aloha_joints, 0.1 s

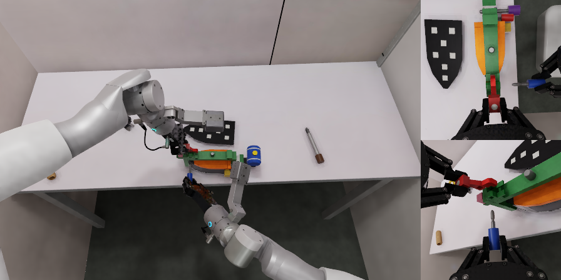R joints 22 27 -63 -112 87 -8 -44, 423 61 100, 75 50 -44, 4 -70 -71, 15. L joints -107 25 118 -76 -49 35 -53, 505 73 155, 7 -24 -97, -100 0 -7, 16. Camera 147 -7 867, 47 1 -88, 0 -100 -1
[-1.864, 0.440, 2.053, -1.319, -0.863, 0.619, -0.934, 0.22, 0.381, 0.465, -1.091, -1.963, 1.525, -0.140, -0.759, 0.21]

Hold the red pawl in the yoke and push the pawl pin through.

[-1.849, 0.440, 2.057, -1.312, -0.861, 0.609, -0.925, 0.00, 0.381, 0.465, -1.091, -1.963, 1.525, -0.140, -0.759, 0.00]
